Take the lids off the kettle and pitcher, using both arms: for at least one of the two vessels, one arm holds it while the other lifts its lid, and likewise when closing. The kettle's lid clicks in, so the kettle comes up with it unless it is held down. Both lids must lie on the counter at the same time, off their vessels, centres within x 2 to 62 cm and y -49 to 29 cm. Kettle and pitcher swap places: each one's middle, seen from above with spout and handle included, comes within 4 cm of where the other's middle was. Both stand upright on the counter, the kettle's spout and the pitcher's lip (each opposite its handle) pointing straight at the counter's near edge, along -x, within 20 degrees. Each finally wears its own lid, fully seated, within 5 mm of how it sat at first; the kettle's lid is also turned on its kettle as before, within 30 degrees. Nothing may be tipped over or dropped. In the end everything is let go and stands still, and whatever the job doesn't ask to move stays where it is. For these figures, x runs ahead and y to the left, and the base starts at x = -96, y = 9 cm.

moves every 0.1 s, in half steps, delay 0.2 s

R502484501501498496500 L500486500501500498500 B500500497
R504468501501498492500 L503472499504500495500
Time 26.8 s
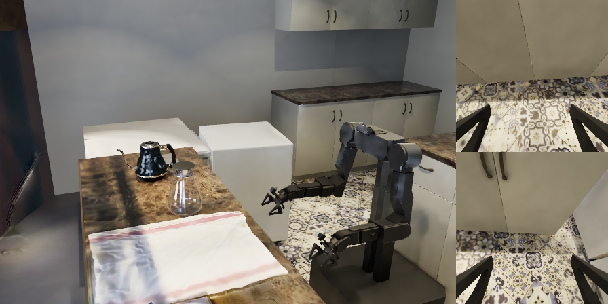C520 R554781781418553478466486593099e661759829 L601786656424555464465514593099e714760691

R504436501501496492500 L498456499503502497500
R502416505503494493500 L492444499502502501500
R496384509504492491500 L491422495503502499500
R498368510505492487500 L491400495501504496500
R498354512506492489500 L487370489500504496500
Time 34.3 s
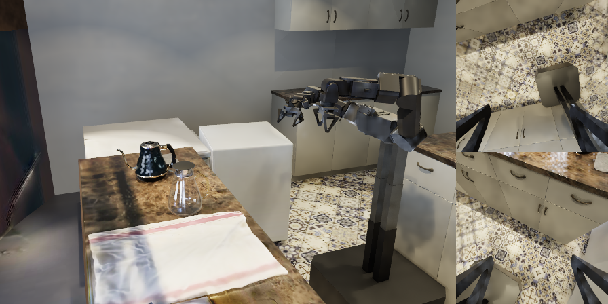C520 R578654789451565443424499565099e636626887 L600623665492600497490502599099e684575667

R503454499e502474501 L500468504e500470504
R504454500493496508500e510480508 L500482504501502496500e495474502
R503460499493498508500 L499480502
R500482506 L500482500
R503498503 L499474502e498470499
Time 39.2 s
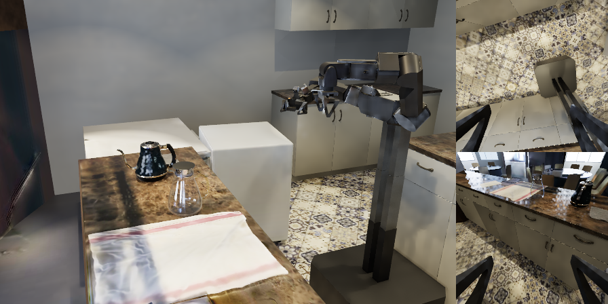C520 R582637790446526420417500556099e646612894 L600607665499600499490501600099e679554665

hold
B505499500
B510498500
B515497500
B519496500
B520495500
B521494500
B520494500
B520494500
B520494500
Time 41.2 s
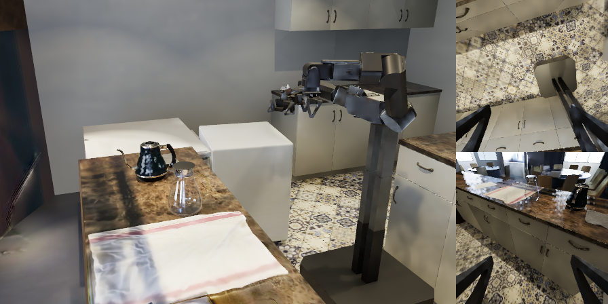C520 R563637787446526420417500556099e628612891 L581607662499600499490501600099e661554663

B520495499
B521495499
B521495500
B521494500
B521494499
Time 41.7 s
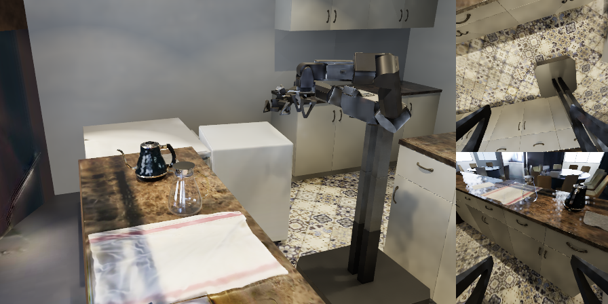C520 R557637787446526420417500556099e623612890 L575607662499600499490501600099e655554662

B520494499
B520494499
B520495500
B520495500
B520495500
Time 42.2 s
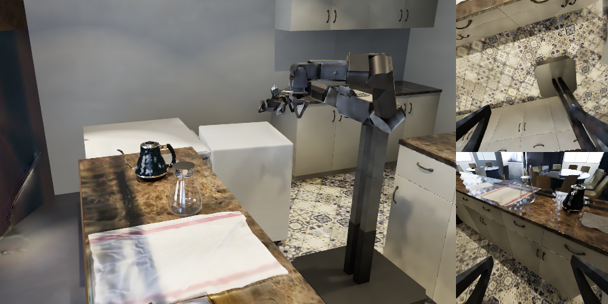C520 R550637786446526420417500556099e616612889 L568607661499600499490501600099e648554661

B521494499
B521494499
B521494500
B521494499
B520494499
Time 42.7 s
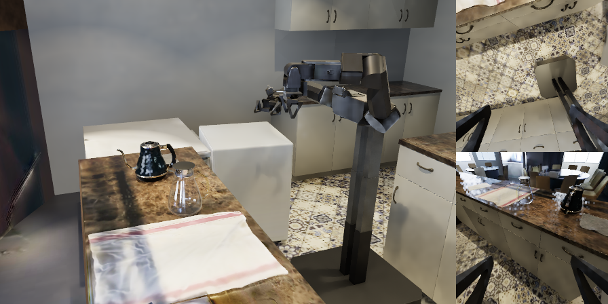C520 R544637785446526420417500556099e610612889 L562607660499600499490501600099e642554660

B520495500
B520495500
B520495499
B520495499
B520494500
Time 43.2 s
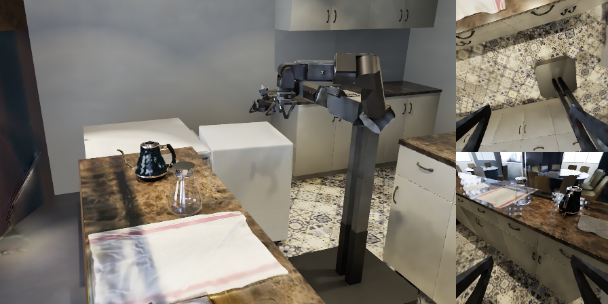C520 R538637784446526420418500557099e604612888 L556607659499600499490501600099e636554659

B520494500
B521494499
B521494499
B521494499
B521495500
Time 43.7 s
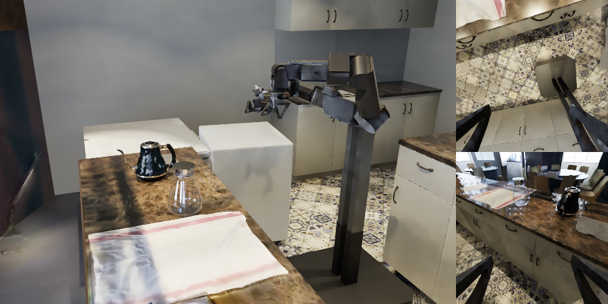C520 R532637784445526420418500557099e598612887 L549607659499600499491501600099e629554659

B520495500
B520495499
B520494499
B520494499
B520494500
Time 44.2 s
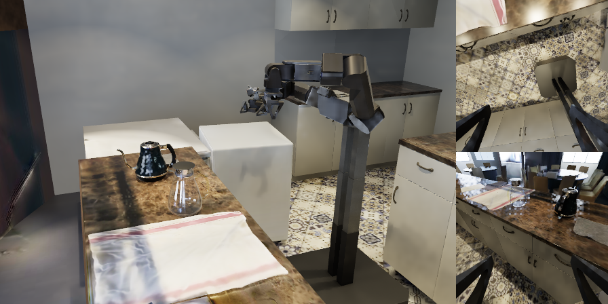C520 R525637783445526420418500557099e591612886 L543607658499600499491501600099e623554658

B521494500
B521495500
B521495500
B520495499
B520494499
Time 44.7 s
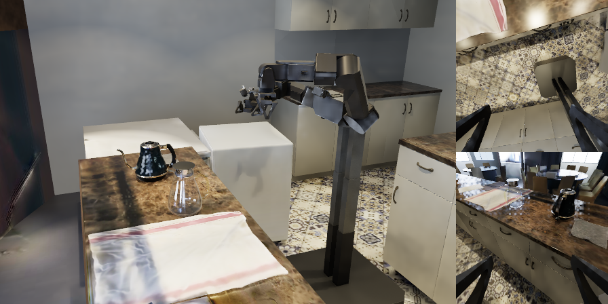C520 R519637782445526420418500557099e585612886 L536607657499600499491501600099e616554657

B520494499
B520494499
B520494500
B521495500
B521495500
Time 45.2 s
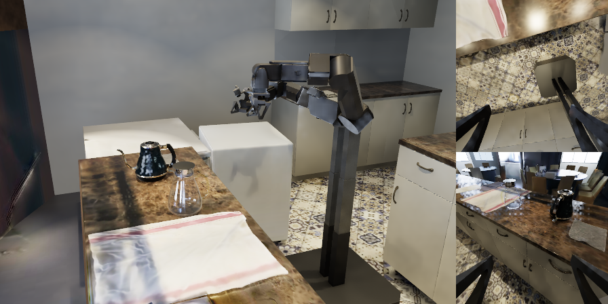C520 R513637782445526421418500557099e579612885 L530607657499600499491501600099e610554656

B521495500
B521494499
B520494499
B520494499
B520494500
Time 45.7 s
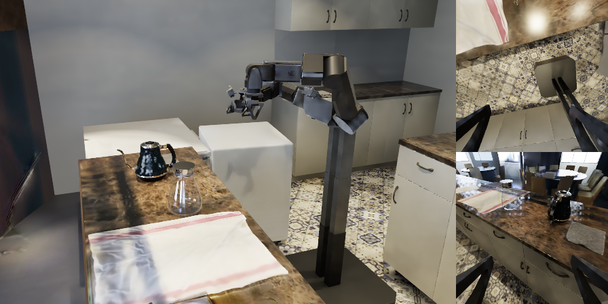C520 R506637781445526421418500557099e573612884 L523607656499600499491501600099e603554655

B520495500
B520495499
B520495499
B521494500
B521494500
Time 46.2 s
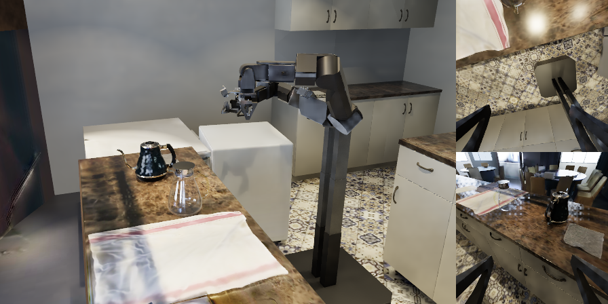C520 R500637780445526421418500557099e566612883 L517607655499600499491501600099e597554655

B521494499
B521494499
B520495499
B520495500
B520495500
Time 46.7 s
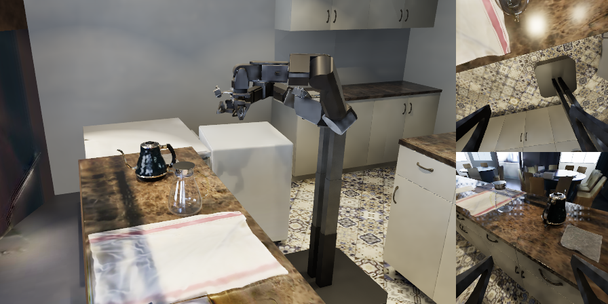C520 R493637780445526421418500557099e560612883 L510607654499600499491501600099e590554654

B520494499
B520494499
B520494500
B521494500
B521495499
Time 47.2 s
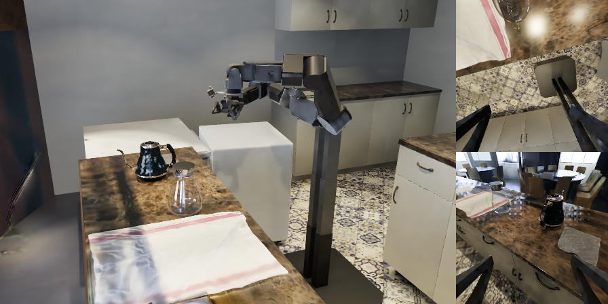C520 R487637779445526421418500557099e554612882 L504607654499600499491501600099e584554653

B521495499
B521495499
B520494500
B520494500
B520494499
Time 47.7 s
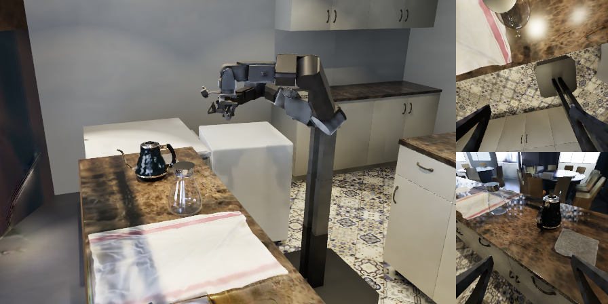C520 R480637778445526421418500557099e547612881 L497607653499600499491501600099e577554652

B520494499
B520495500
B520495500
B520495499
B521494499
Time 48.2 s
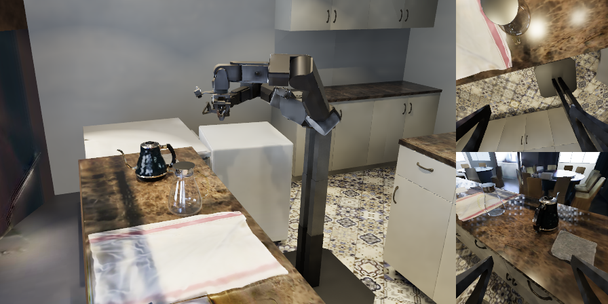C520 R474637777445526421418500557099e541612880 L491607652499600499491501600099e570554652

B521494499
B521494500
B521494500
B520495499
B520495499
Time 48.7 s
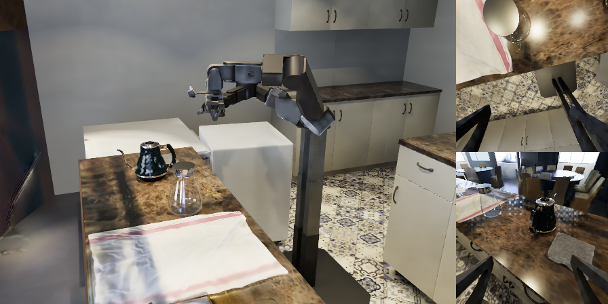C520 R467637777445526421418500557099e535612879 L484607651499600499491501600099e564554651

B520495499
B520494500
B520494500
B520494500
B521494499
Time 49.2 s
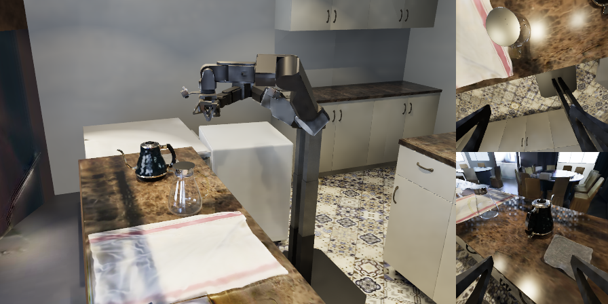C520 R462637776445526421418500557099e529612879 L478607651499600499491501600099e558554650

B521495499
B521495500
B521495500
B520494499
B520494499
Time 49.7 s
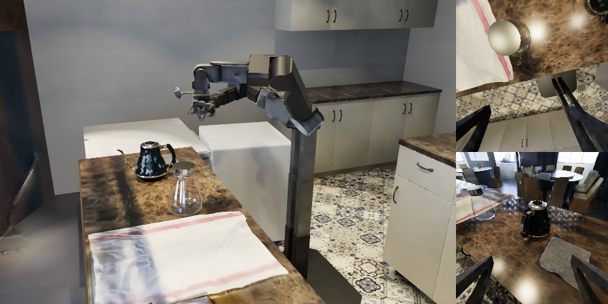C520 R455637775445526421418500557099e522612878 L471607650499600499492501600099e551554649

B520494500
B520494500
B520495499
B520495499
B520495499
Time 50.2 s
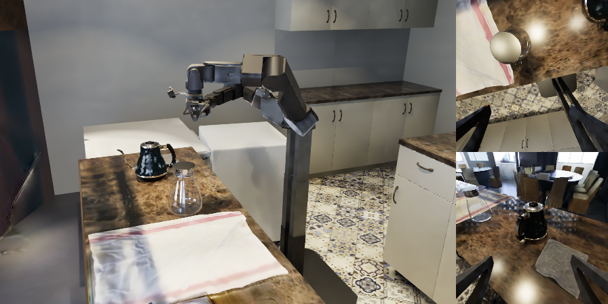C520 R449637775445526421418500558099e516612877 L465607649499600499492501600099e545554649

B521494500
B521494500
B521494499
B521494499
B520495500
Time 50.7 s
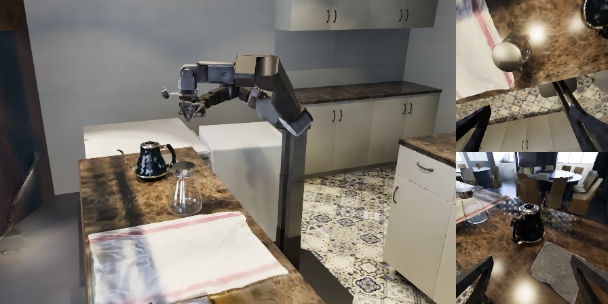C520 R443637774444526421418500558099e510612877 L459607649499600499492501600099e539554648

B520495500
B520495499
B520494499
B520494499
B520494499
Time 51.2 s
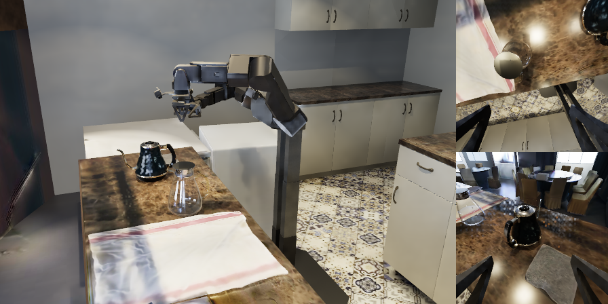C520 R436637773444526421418500558099e504612876 L452607648499600499492501600099e532554647

B521494500
B521495500
B521495499
B521495499
B520494500
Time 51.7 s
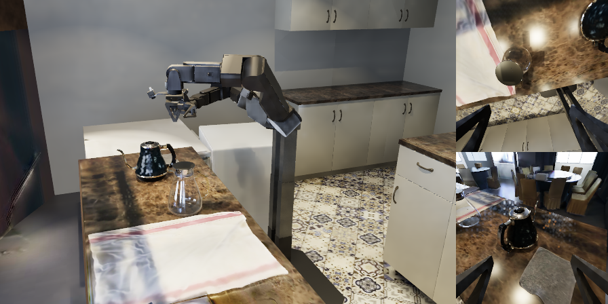C520 R430637773444526421418500558099e498612875 L446607647499600499492501600099e526554646

B520494500
B520494499
B520494499
B520495500
B521495500
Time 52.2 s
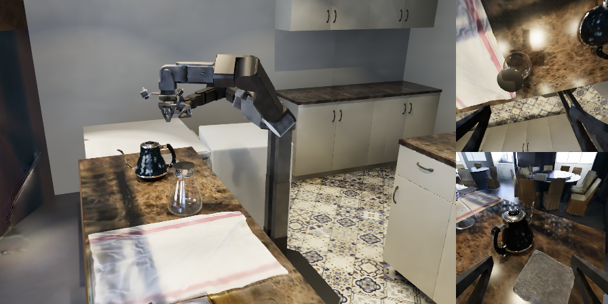C520 R424637772444526421418500558099e491612875 L440607647499600499492501600099e519554646

B521495499
B521494499
B521494499
B520494500
B515495500
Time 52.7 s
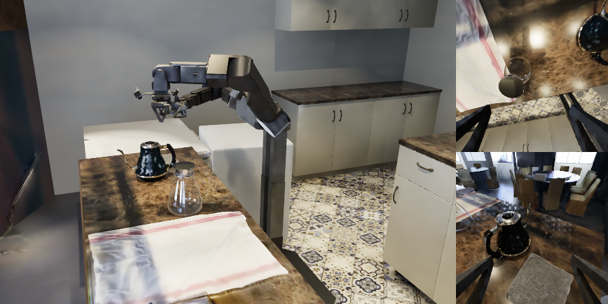C520 R417637772444526421419500558099e485612874 L432607646499600499492501600099e513554645

B510497500
B506498500
hold
hold
hold
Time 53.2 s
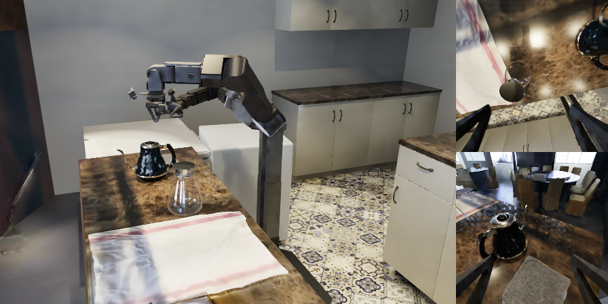C520 R414637771444526421419500558099e481612873 L429607646499600499492501600099e509554644

hold
L512514496500494500500
L527528490500486500500
L549546488501484498500e535522449
L560550479503480499500e547532432
L548542491508486501500
L545552492503488497500
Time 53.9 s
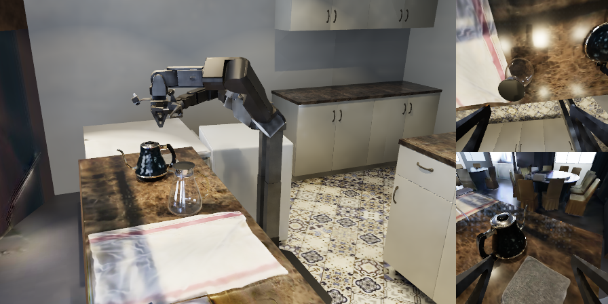C520 R413637771444526421419500558099e481612874 L435613643498600498478501598099e513556639

L550558490501482496500e529538449
L562562486501480496500e536552434
L542550494509490499500
L541548497503490497500
L543548492501484498500
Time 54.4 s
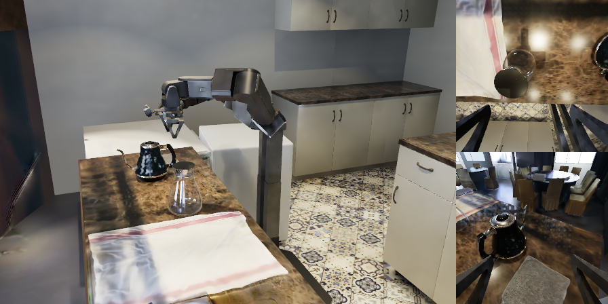C520 R413637771444526421419500558099e481612874 L446626639498600499462501592099e521565626

L554556491503484497500e529558447
L542542489505488498500e524560449
L534542501509492499500
L530530498503490499500
L530530498503492499500
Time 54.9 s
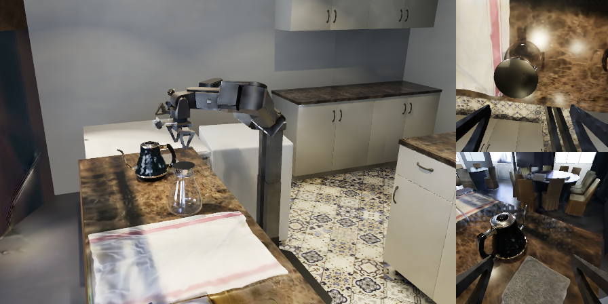C520 R413637771444526421419500558099e481612874 L454634637498600498450501586099e526573619

L527530495503492499500
L523526495503494499500e512530479
L515518501e506524483
L515518501
L515514499503496499500
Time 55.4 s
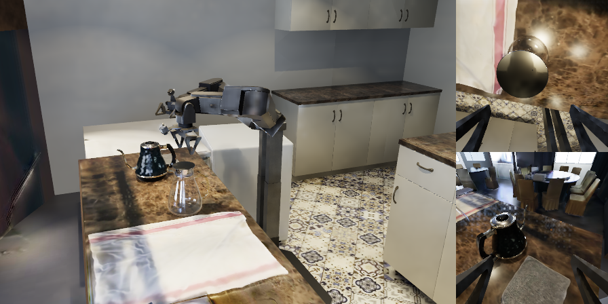C520 R413637771444526421419500558099e481612874 L458638636498600498445501584099e528576617

L518516498503494499500
L518518498503496499500
L518518498503496497500
L513514498
L509512499
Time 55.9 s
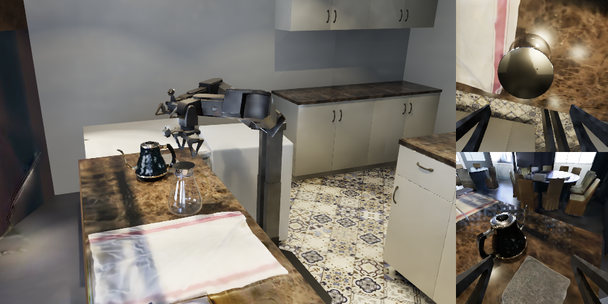C520 R413637771444526421419500558099e481612874 L460640635498600498443501582099e529578615

L508510501
L508510501
L507508498
L507508498
L506506500
L504504501
hold
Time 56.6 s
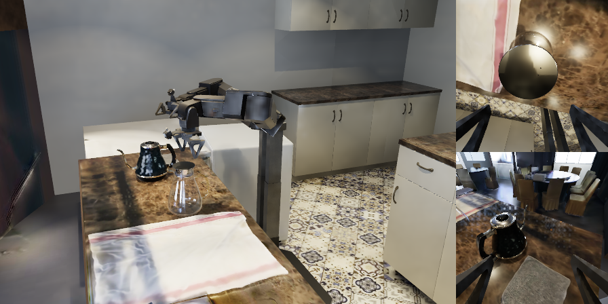C520 R413637771444526421419500558099e481612874 L461642635499600499442501581099e530579615

hold
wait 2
L503518499
L505538498
L509552499
L506548500
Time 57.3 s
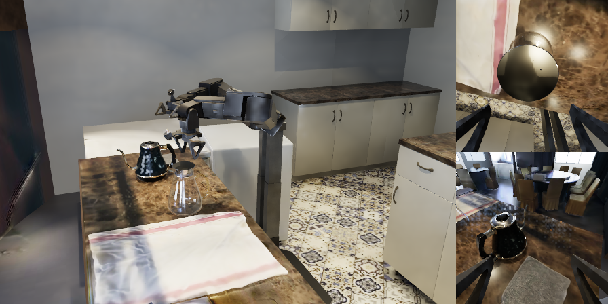C520 R413637771444526421419500558099e481612873 L461645635499600498442500581099e529581613

L496538499e490536486
L491532495e489534488
L492522497
L487504489
L479492486
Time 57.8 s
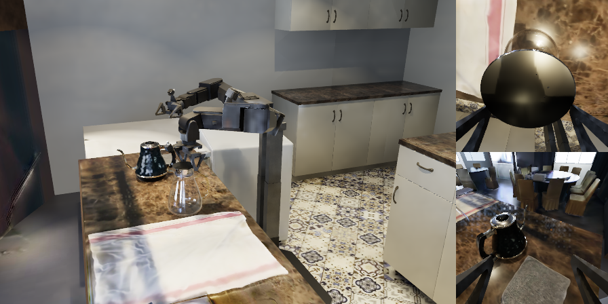C520 R413637771444526421419500558099e481612873 L461656635500600499443501582099e527588611

L479494482
L484496486
L484498486
L481496487
L479496486
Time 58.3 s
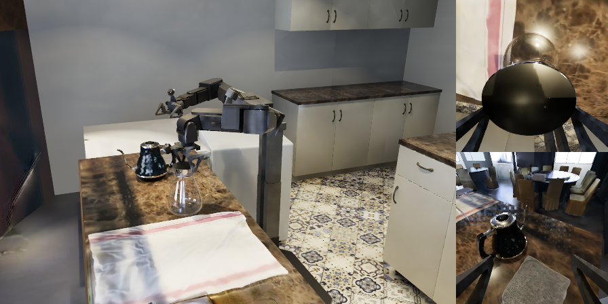C520 R413637771444526421419500558099e481612873 L459655632499600500443499582099e527589611

L479496488
L482498490
L488498492
L491498495
L493498495
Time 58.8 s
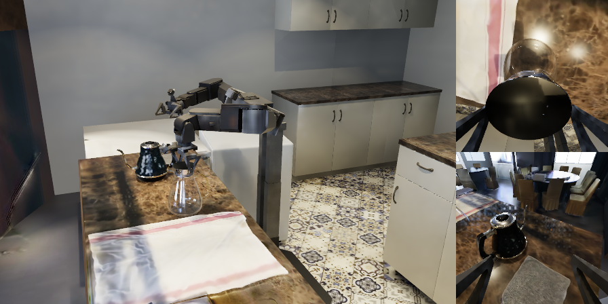C520 R413637771444526421419500558099e481612873 L457655631499600500443499582099e525589611

L493498495
L493500495
L494498498
L496498499500500500460
L498498499500500500460
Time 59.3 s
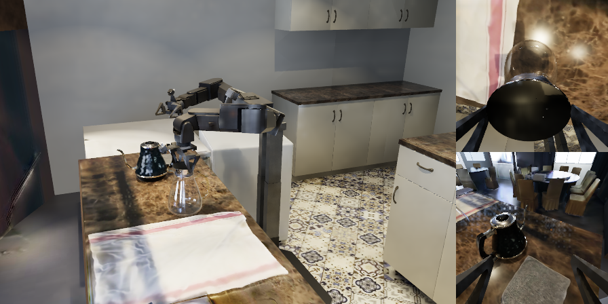C520 R413637771444526421419500558099e481612874 L456655631499600500442500582094e525588611

L500498500500500500460
L500498500500500500460
L500498500500500500460
hold
hold
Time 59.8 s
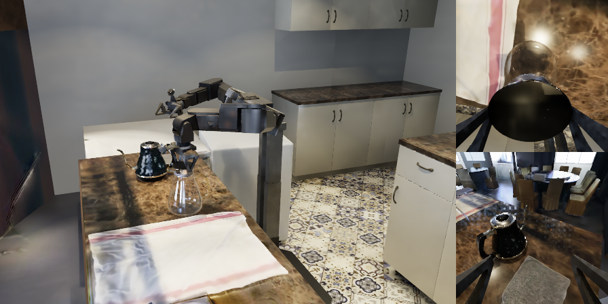C520 R413637771444526421419500558099e481612874 L456655631499600500442500582090e525587611

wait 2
L500478500
L500458500
L498442499
L494428498498500506490
L495424502498508506490
L496422505498514506490
L500436532498524506490
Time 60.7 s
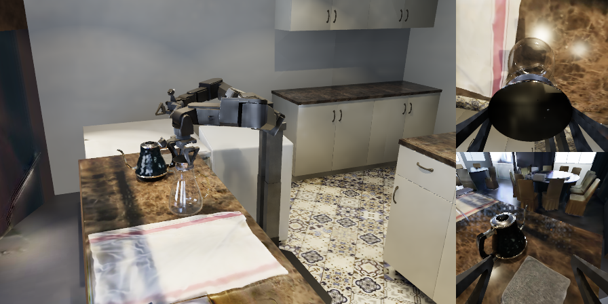C520 R413637771444526421419500558099e481612873 L457643632502600501446501584090e526582614

L502452554498534506490e512460519
L504472548499526504490e507468517
L510492550497520503490
L513518560499522502490
L518528576500528500490
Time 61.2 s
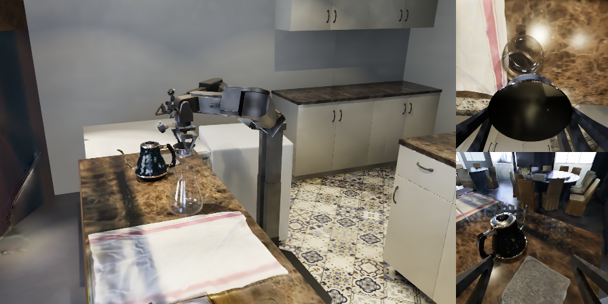C520 R413637771444526421419500558099e481612873 L456636639499600500460500592090e527577616

L513520560500520500490
L514522558501520498490
L512526563500522500490
L515534577500526500490
L516524558501520498490
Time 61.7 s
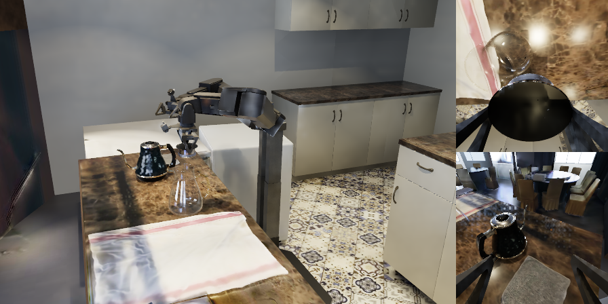C520 R413637771444526421419500558099e481612873 L458643653498600499476501597090e522577617

L517522555501520498490
L514526562502520501490
L517534578501526498490e446530504
L517524555501520498490e460530499
L514524556502520501490
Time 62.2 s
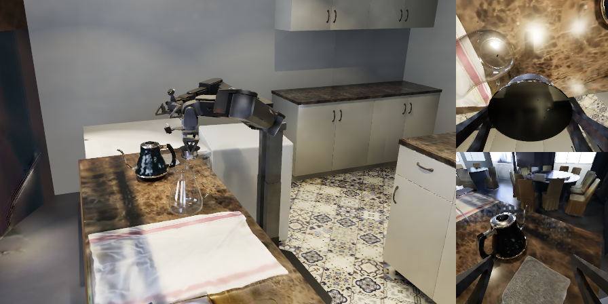C520 R413637771444526421419500558099e481612873 L460650667499600499491501600090e513580619

L515524560501520503490
L519532579501528498490
L519524555501520496490e452532509
L516520550501518498490e453538507
L515528560504520501490
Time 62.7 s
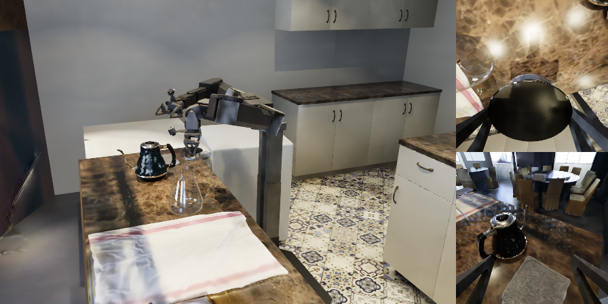C520 R413637771444526421419500558099e481612873 L462656678500600498504502600090e501585622

L520534575502528501490
L517520555500520500490
L516518550501518498490
L514522558502520501490e447534530
L520534575503526499490e432544544
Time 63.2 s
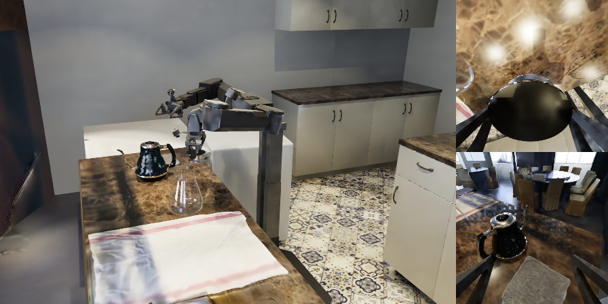C520 R413637771444526421419500558099e481612873 L463663691498600498518502598090e487593629

L521524554503520497490
L518518546503518499490
L513522553501520503490
L521532573501526498490
L520522552501520498490
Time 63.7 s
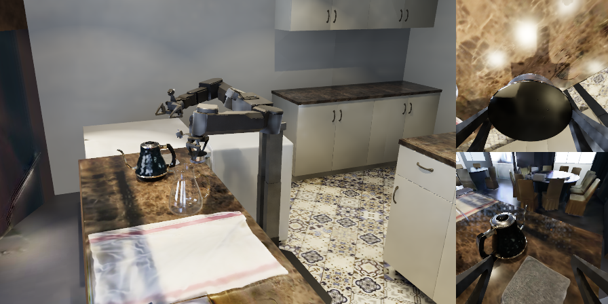C520 R413637771444526421419500558099e481612874 L465669703499600499531502595089e477598637

L515524541502516501490
L512532544502518501490
L521544562499526496490
L515528543501518498490
L507536528500514500490
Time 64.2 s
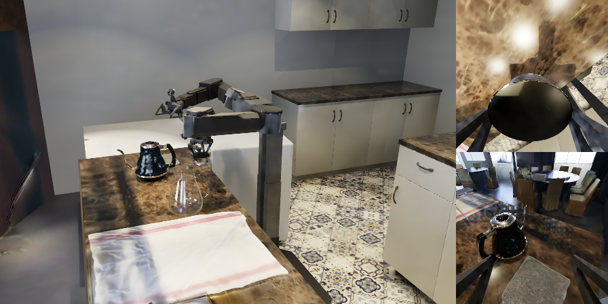C520 R413637771444526421419500558099e481612874 L468677717499600499548501588089e467604649

L500544523500514500490
L509552524499516496490
L505532521501512498490
L502526507500506500490
L498526506500508500490
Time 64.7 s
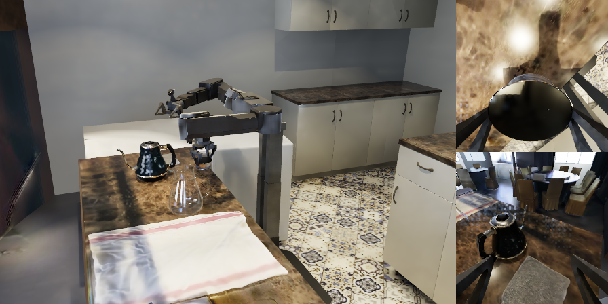C520 R413637771444526421419500558099e481612874 L470686724499600499559501580089e461610658

L503528503499508497490
L501522503
L501516504502504501490
L501514504
L502514501
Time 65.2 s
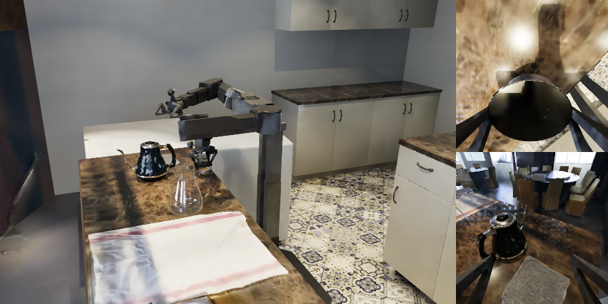C520 R413637771444526421419500558099e481612874 L470692725499600499564502577089e460612660

L502516501
L502516501
L501508503
L502506501
L502506501
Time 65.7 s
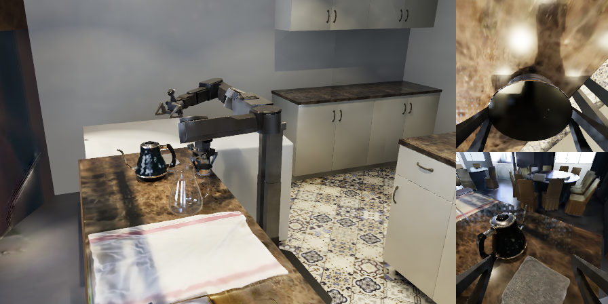C520 R413637771444526421419500558099e481612874 L470694725498600499565502576090e459614661

L502506501
L502506501
L502506501
L502506501
L502506501
L502506501499498497514
L502506501499498497512
L501506503501500498511
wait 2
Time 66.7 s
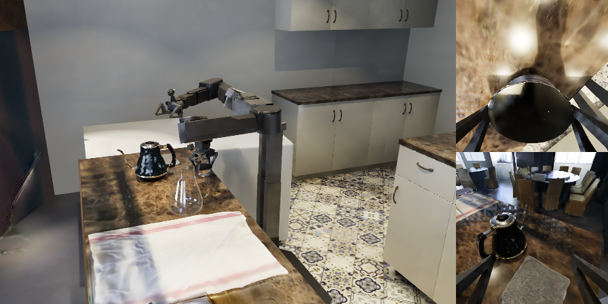C520 R413637771444526421419500558099e481612874 L470695725499600499564502577099e459614661

hold
hold
R506522483500486500460 L501476498
R514546467500472500460 L501452498
R508570465504470495468 L485428501
R506572466506472496488 L463414498502500507500
